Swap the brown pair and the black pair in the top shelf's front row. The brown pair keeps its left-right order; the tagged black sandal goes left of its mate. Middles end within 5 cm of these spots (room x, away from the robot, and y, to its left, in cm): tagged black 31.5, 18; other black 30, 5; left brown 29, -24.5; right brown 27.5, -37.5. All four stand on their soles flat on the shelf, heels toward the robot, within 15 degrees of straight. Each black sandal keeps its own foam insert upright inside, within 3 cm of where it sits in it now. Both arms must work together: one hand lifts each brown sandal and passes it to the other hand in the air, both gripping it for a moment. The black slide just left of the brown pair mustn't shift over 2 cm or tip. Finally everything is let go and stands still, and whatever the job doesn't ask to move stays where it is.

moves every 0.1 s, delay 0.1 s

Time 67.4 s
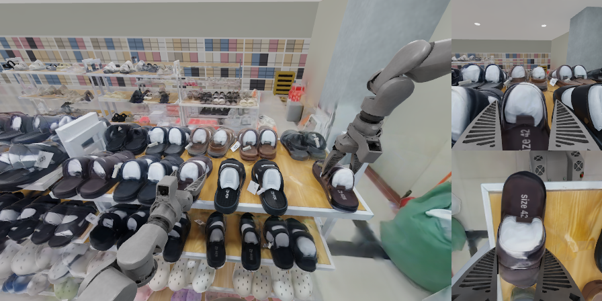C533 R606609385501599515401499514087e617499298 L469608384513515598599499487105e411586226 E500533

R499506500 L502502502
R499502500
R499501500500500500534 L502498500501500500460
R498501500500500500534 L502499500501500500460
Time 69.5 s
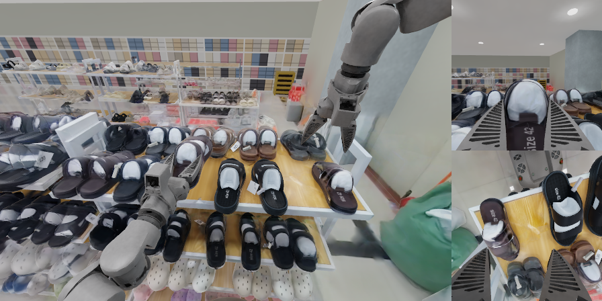C533 R578573380508597522408499539118e612475290 L469582378514499599599499486083e408583220 E500533

R469466496504508497500 L498473500504499499490
R475471496503507497500 L499477500503499500490
R487484497502504499500e483480496 L499486500
R497495500e490488495 L498493500
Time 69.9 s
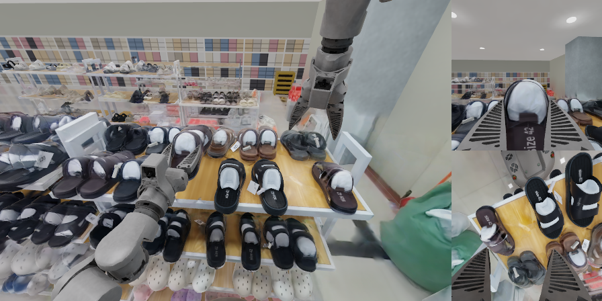C533 R567562378512596524412499548118e605467289 L469573378513495599599499486082e408583221 E500533

R500498500 L497497500
R499499498 L498497500
L498498500
L498498500
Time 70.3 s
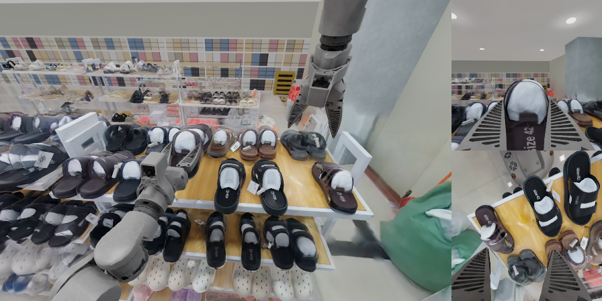C533 R566560378513596526413498549118e602464288 L469572378514495599599499486082e408583221 E500533

L498498500
hold
hold
hold
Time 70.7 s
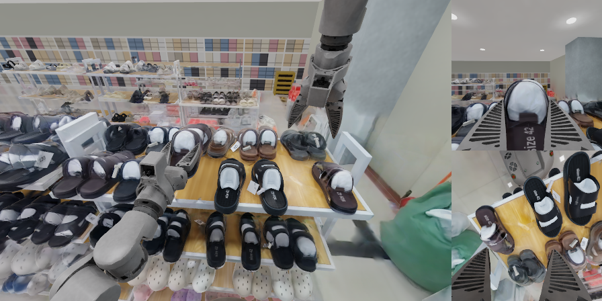C533 R566560378513596526413499549118e602464288 L468572378513495599599499487082e408583221 E500533

hold
L513500499500502500490
L525501499499503500490
L533501499499504500490
L535499500500504500490
L536499500499504501490
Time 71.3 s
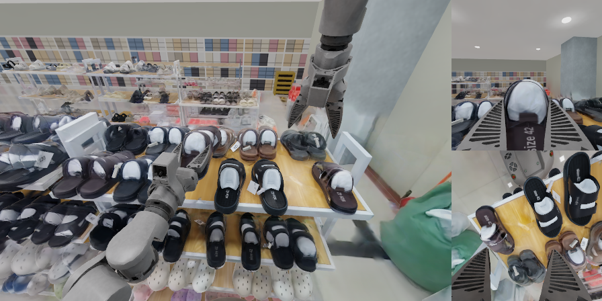C533 R566560378513596525413499549118e602464288 L479573377518496598598498482082e409585224 E500533

L521499501
L521498501500502500490
L531500499500503500490
L536501500499504501490
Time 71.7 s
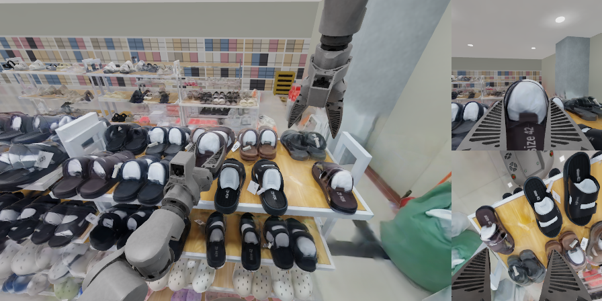C533 R566560378513596525413499549118e602464288 L490573377522497597597498478082e412588229 E500533

L523500501
L523499501500502500490
L531501500500503500490
L535501500500504501490
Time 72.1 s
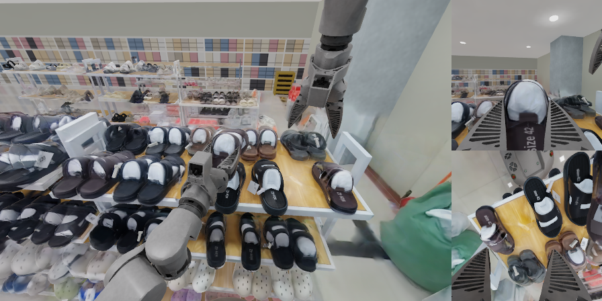C533 R566560378513596525413499549118e602464288 L502574376527499596596498473082e417591234 E500533

L523500501
L524500501500502500490
L532501500500503500490
L536501500500504501490
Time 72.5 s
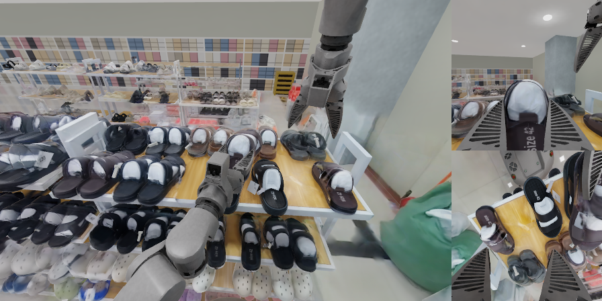C533 R566560378513596525413499549118e602464288 L514575376531499595595498469082e422594239 E500533

L523500501
L523500501500503500490
L532501500500504500490
L538501499500504501490
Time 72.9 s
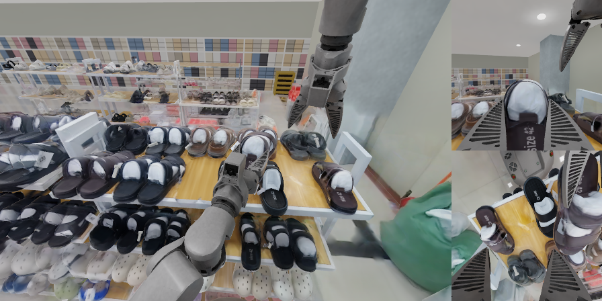C533 R566560378513596525413499549118e602464288 L526575376535500594594499465082e427596244 E500533

L525499500
L524499501500502500490
L532501500500503500490
L537502499501504500490
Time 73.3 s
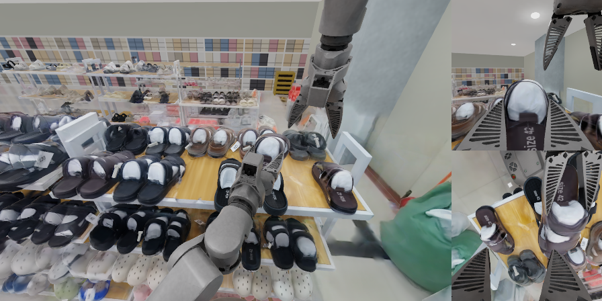C533 R566560378513596525413499549118e602464288 L536576375539500592592499461082e432597248 E500533

L524500500501503500490
L525498500501503500490
L532499499501504500490
L532499499501504500490
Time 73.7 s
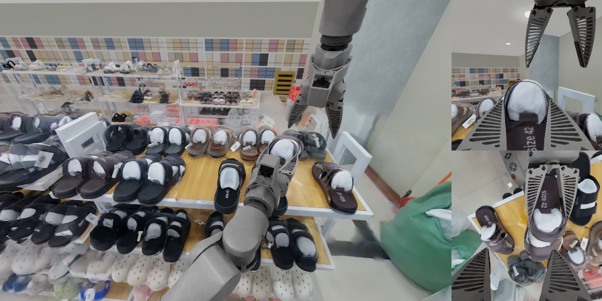C533 R566560378513596525413499549118e602464288 L550578375544501590590499456082e439598253 E500533

L526498499e517501505
L516497499e512501501
L514498498501502500490
L515499498
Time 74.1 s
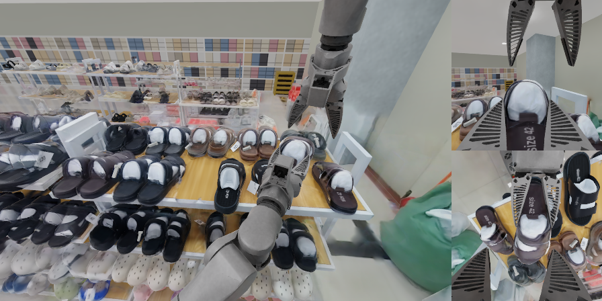C533 R566560378513596525413499549118e602464288 L558578375546500589589499454082e444599256 E500533

L515498499501502500490
L512497499
L510498499
L508498499500502500490
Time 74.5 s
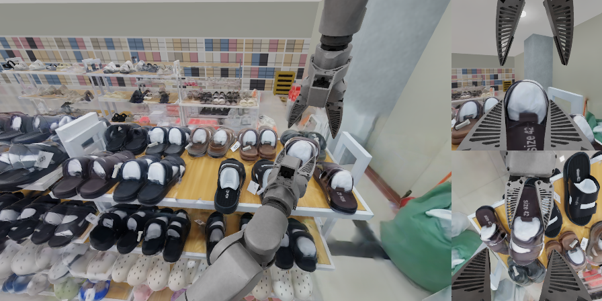C533 R566560378513596525413499549118e602464288 L562579374548500588588499452082e446598257 E500533

L507498499
L507499499
L508500499
L508499499
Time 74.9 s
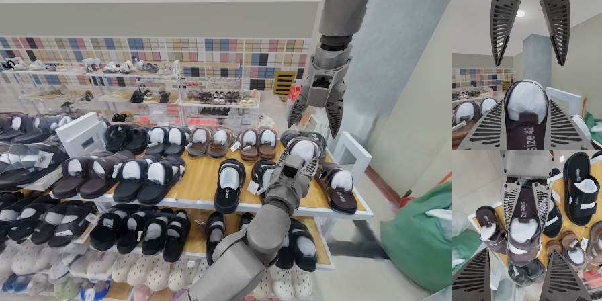C533 R566560378513596525413499549118e602464288 L564578374549500587587499451082e447598258 E500533

L505498499
L503498499
L502499499
L502499499
L502499499
hold
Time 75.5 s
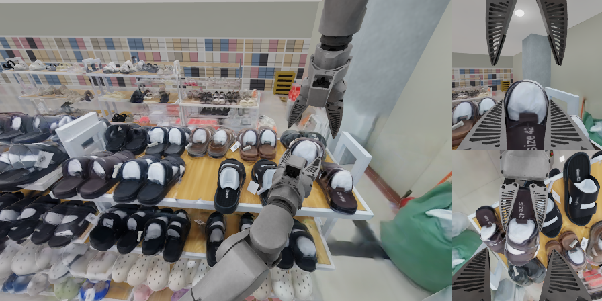C533 R566560378513596525413499549118e602464288 L566578374549500587587499451082e448598259 E500533

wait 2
R501506502499500500500
R502511504498500501500
R502510503
R503511503e495499504
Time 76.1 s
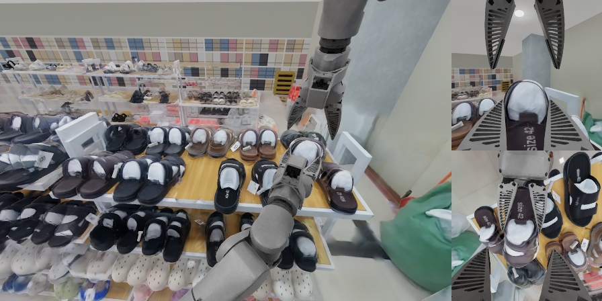C533 R566562379512596524413499549118e602465289 L566578374549500587587499451082e448598259 E500533

R504513504498500500500e494500505
R501508503
R501510503
R502513504499500501500
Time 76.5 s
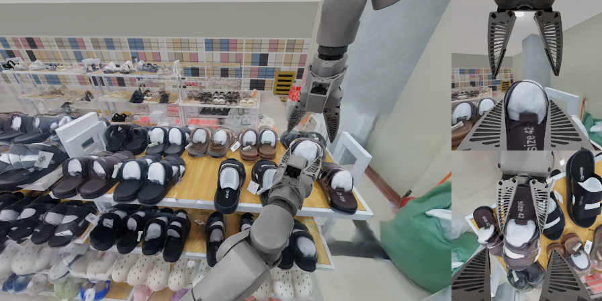C533 R567566380512597522413499549118e601465291 L566578374549500587587500451082e448598259 E500533

R503510503
R504509503499499500500
R504510504
R504511504499500500500
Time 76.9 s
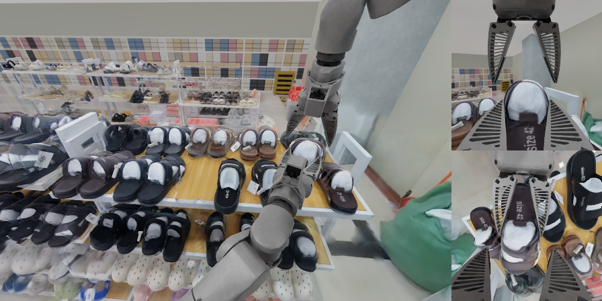C533 R567570381510597521413499548118e601467293 L566578374549500587587500451082e448598259 E500533

R504510503
R504510503
R504509503
R504508503499500500500
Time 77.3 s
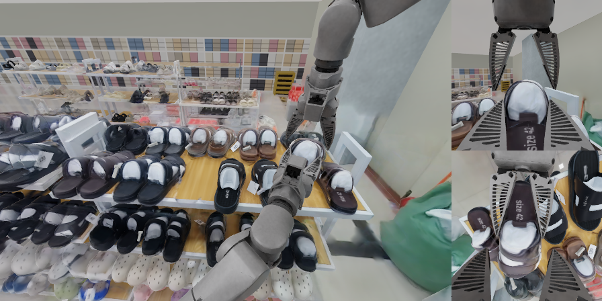C533 R567574382510597520412499548118e601469295 L566578374549500587587500451082e448598259 E500533

R504507504
R503507503
R503506502
R503506502
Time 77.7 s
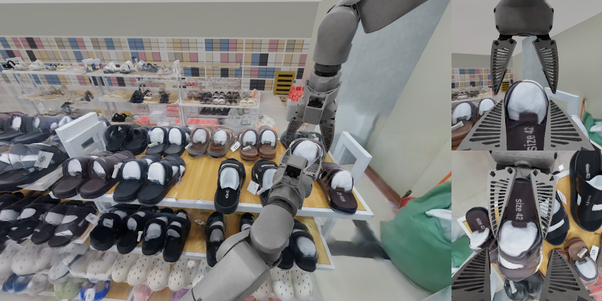C533 R568576382509598519413499549118e601470296 L566578374549500587587500451082e448598259 E500533

R503505502
R503505502
R504504503
R504504503e504506502
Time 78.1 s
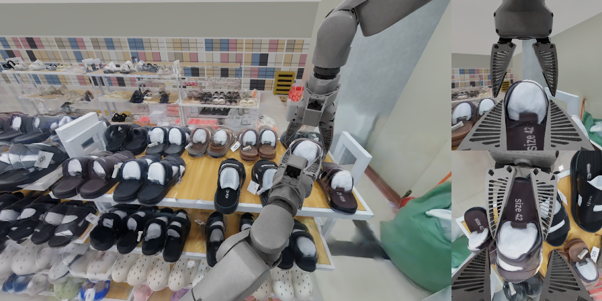C533 R568578383509598519412499548118e601471297 L566578374549500587587500451082e448598259 E500533

R504504503e505507502
R503505502
R503505502
R502504503
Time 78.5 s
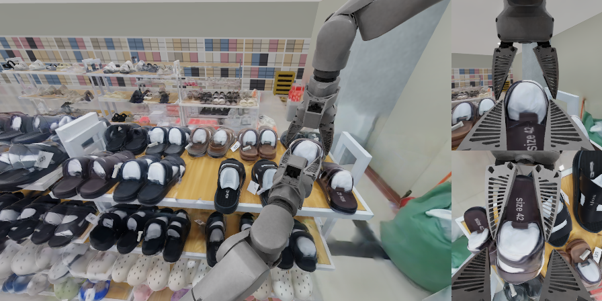C533 R568579383509598519412499548118e602472297 L566578374549500587587500451082e448598259 E500533

R502504504
R502503504
R502503504
R503503504
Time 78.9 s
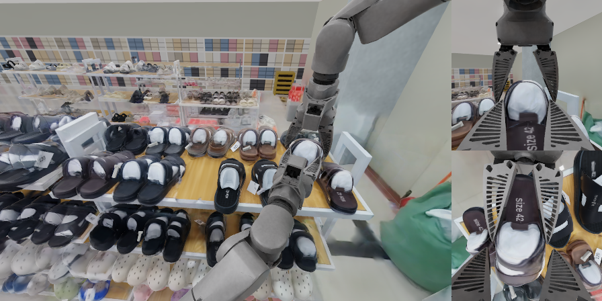C533 R568581383509598518412499548118e602473298 L566578374549500587587500451082e448598259 E500533

R503501503501501500460
R502500503501501500460
R502500503501500499460
R502500503501500499460
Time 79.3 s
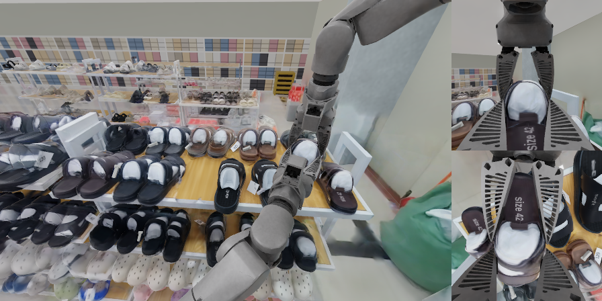C533 R568581383509598519412499548090e602473298 L566578374549500587587500451082e448598259 E500533

R502500503501500500460
R502500502501500500460
R502500502
R502499502
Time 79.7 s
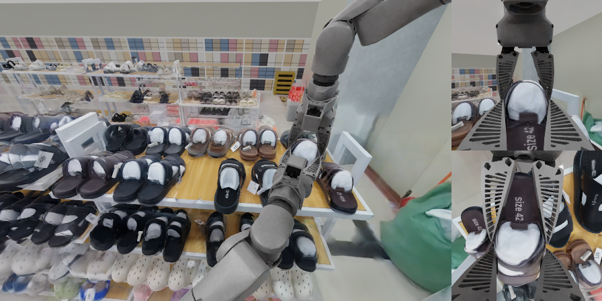C533 R568582383509598519412499548089e602473298 L566578374549500587587500451082e448598259 E500533

R502499502
R502499502
R502499502
R502499502
R502499502
R502499502
R502499502 L500499500501501500525
R502499502 L500499500501501500525
R502499501 L500500500500500500522
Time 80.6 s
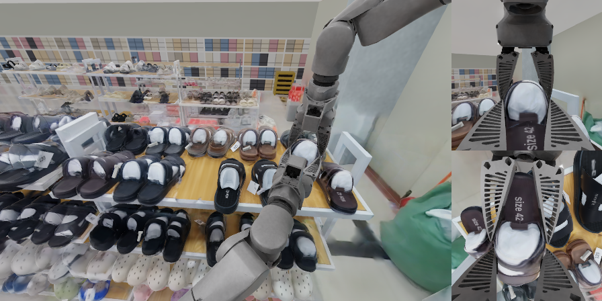C533 R569582384509598519412499548089e602474298 L566578374549499587587500451092e448598259 E500533

L499503500
L500502500
hold
hold
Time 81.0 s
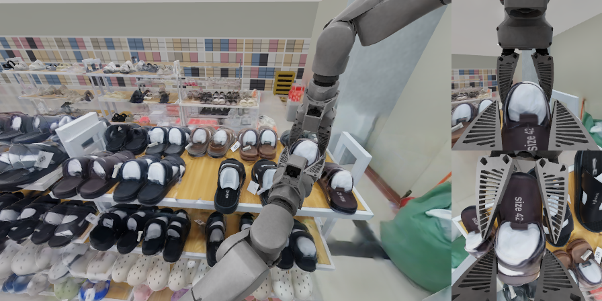C533 R569582384509598519412499548089e602474298 L566578374549499587587500451104e448598258 E500533

L494499490
L489497481
L482497475
L476497473
L484499483
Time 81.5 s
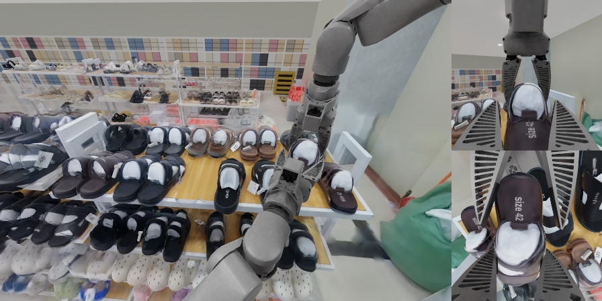C533 R569581384509598519412499548089e602474298 L561575367549499587587499451104e443599253 E500533

L479502495
L468502501
L468502498
L468502497
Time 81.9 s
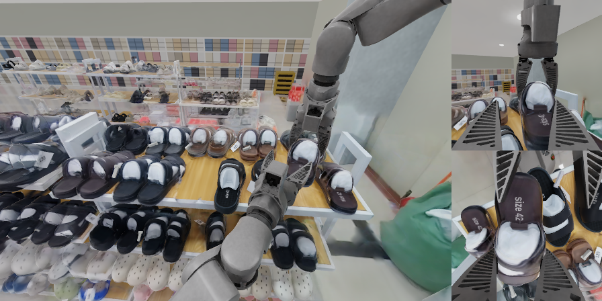C533 R569581384509598520412499548089e602474298 L550575365549499587587500451105e434598248 E500533

L466502497
L466502496
L480502496
L481503493
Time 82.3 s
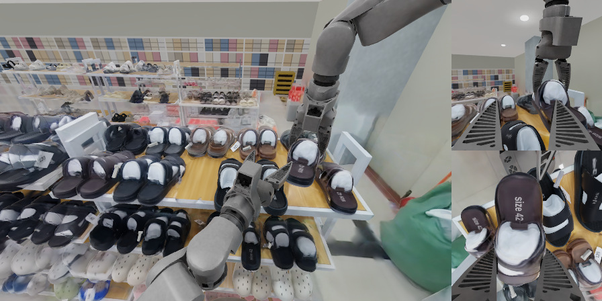C533 R569581384509598520412499548089e602474298 L537576364549500587587500451105e423595242 E500533

L472502491499500500500e480490477
L467503488e477487473
L481503490498500500500
L482504488
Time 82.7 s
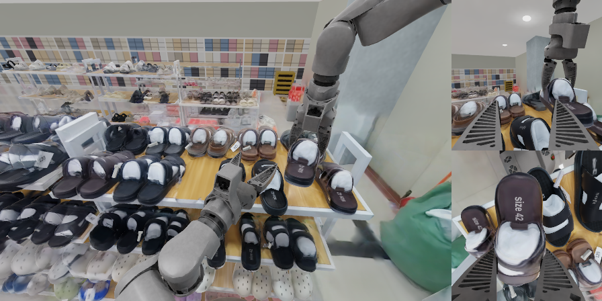C533 R569581384509598520412499548089e602474298 L526576362548500588588500452105e415590234 E500533

L473504486498499500500
L470505482
L483504487499500500500
L484504486498499501500
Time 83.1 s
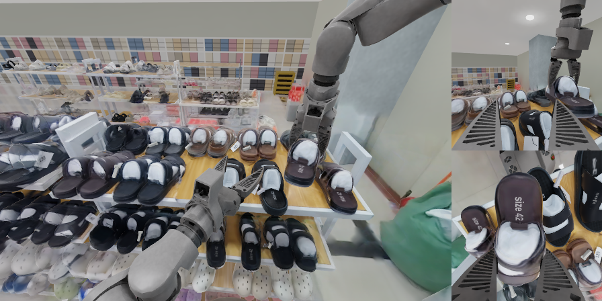C533 R569581384509598520412499548089e602474298 L515577357546502589589500454105e408584226 E500533

L474502484
L470504481498499500500
L484506486
L485505485498500500500
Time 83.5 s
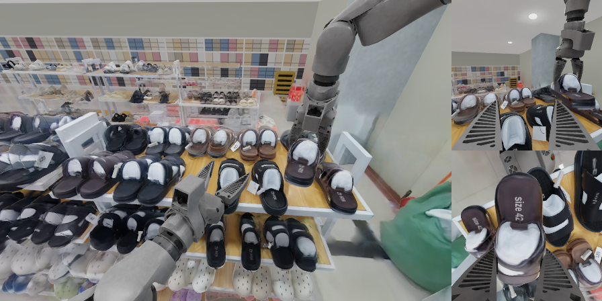C533 R569581384509598520412499548089e602474298 L505578352544504590590500456105e401575217 E500533

L474503484499499500500
L471505480498499500500
L484506485
L485505485497500500500
